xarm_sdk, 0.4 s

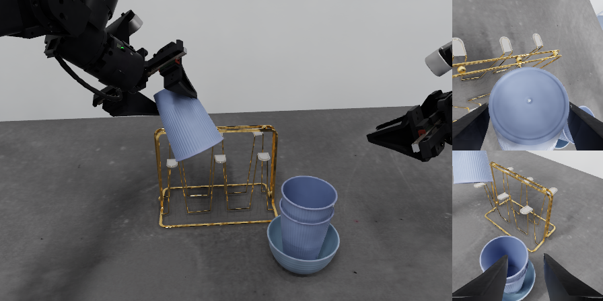R 214 -208 257, 65 59 -47, 66 -75 -2, 30. L 337 69 261, 43 -62 -66, -33 -79 52, 63. Camera -199 37 482, 86 -8 -50, -9 -100 0
right.set_servo_cartesian([214.4, -207.6, 257.5, -177.7, -61.9, 39.6])
right.set_gripper_position(286)
left.set_servo_cartesian([337.4, 69.3, 261.3, 141.7, -32.9, 0.2])
left.set_gripper_position(609)

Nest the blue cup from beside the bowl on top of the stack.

right.set_servo_cartesian([231.6, -177.4, 269.9, -171.2, -73.4, 38.9])
right.set_gripper_position(293)
left.set_servo_cartesian([329.8, 59.1, 266.1, 124.1, -20.5, 10.5])
left.set_gripper_position(220)
